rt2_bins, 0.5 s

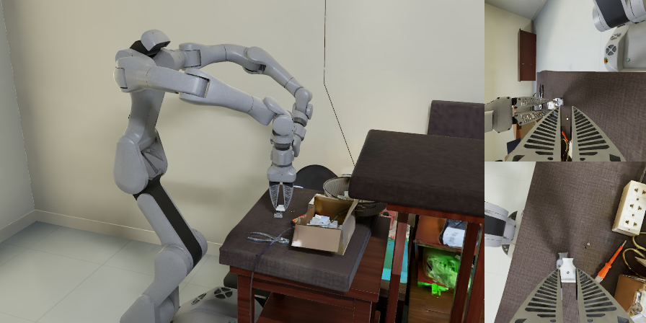R 540 -76 50, -3 11 -99, 98 21 -1, 27. L 490 112 102, -3 -81 -59, -3 59 -81, 17. Camera 967 -1668 823, -32 88 -34, 94 34 0

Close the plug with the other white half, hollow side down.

0 123 123 129 126 128 132 205 128 128 128 128 128 128 218
